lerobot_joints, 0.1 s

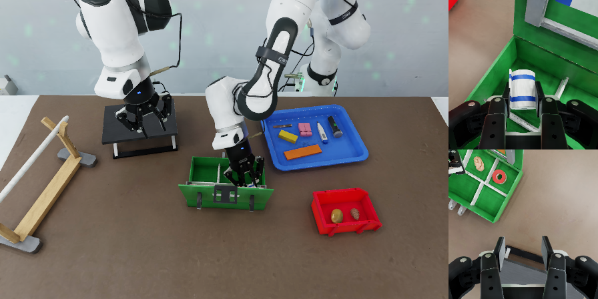R joints 6 -6 13 -116 6 119 -8, 524 -198 249, 10 14 -99, 44 -89 -8, 46. L joints -59 26 15 -111 56 140 -112, 583 71 33, 59 30 -75, 44 -90 -1, 28. Camera 1034 -25 847, -60 1 -80, 1 100 1
{"right_j1.pos": 5.9, "right_j2.pos": -6.2, "right_j3.pos": 12.6, "right_j4.pos": -115.8, "right_j5.pos": 6.2, "right_j6.pos": 118.7, "right_j7.pos": -8.0, "right_grip.pos": 53, "left_j1.pos": -58.6, "left_j2.pos": 26.1, "left_j3.pos": 14.9, "left_j4.pos": -111.3, "left_j5.pos": 56.3, "left_j6.pos": 140.4, "left_j7.pos": -111.8, "left_grip.pos": 33}

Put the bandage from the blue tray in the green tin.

{"right_j1.pos": 5.9, "right_j2.pos": -6.2, "right_j3.pos": 12.6, "right_j4.pos": -115.8, "right_j5.pos": 6.2, "right_j6.pos": 118.7, "right_j7.pos": -8.0, "right_grip.pos": 54, "left_j1.pos": -58.2, "left_j2.pos": 28.1, "left_j3.pos": 15.1, "left_j4.pos": -109.3, "left_j5.pos": 56.3, "left_j6.pos": 140.7, "left_j7.pos": -111.8, "left_grip.pos": 0}
